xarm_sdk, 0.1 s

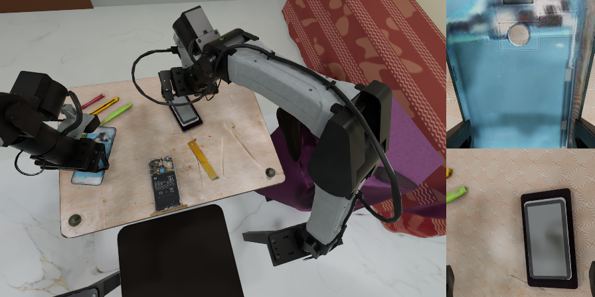R 450 -62 127, 35 35 -87, 20 -93 -29, 97. L 306 188 87, -3 -14 -99, -33 -93 14, 72. Camera 91 -22 614, 33 -21 -92, -25 -96 12
right.set_servo_cartesian([450.0, -61.9, 126.7, -161.3, -23.7, 4.4])
right.set_gripper_position(843)
left.set_servo_cartesian([305.9, 188.0, 86.8, 172.0, -1.1, -19.1])
left.set_gripper_position(624)

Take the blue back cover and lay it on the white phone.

right.set_servo_cartesian([438.2, -50.5, 149.8, -135.6, -23.5, -10.0])
right.set_gripper_position(847)
left.set_servo_cartesian([319.1, 142.0, 121.4, 154.5, -14.0, -4.3])
left.set_gripper_position(566)
